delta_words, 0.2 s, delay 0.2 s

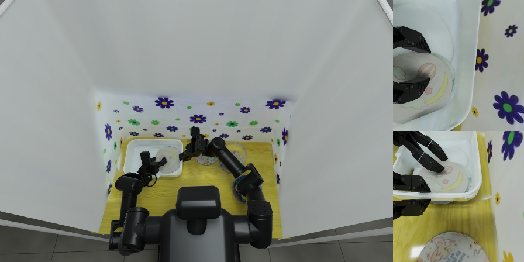R -102 1280 526, -47 88 0, 88 47 0, 14. L -255 1325 543, 15 73 66, 99 -14 -6, 56. Camera 1349, -1 87 49, 100 1 0

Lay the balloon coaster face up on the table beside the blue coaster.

R right 0 close 8 L right 3 up 12 near 1 cw 1 tipright 6 close 1
